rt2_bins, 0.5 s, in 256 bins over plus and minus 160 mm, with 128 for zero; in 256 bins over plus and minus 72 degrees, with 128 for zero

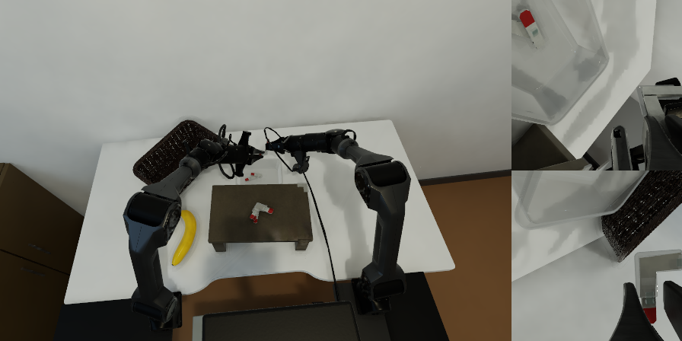R 464 -58 139, 31 84 -44, -54 54 65, 25. L 430 -13 150, 34 -75 -56, 64 -25 73, 9. Camera -108 25 924, 52 -2 -85, -7 -100 -2

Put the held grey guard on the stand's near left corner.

0 128 129 126 128 128 128 189 128 128 128 128 128 128 255
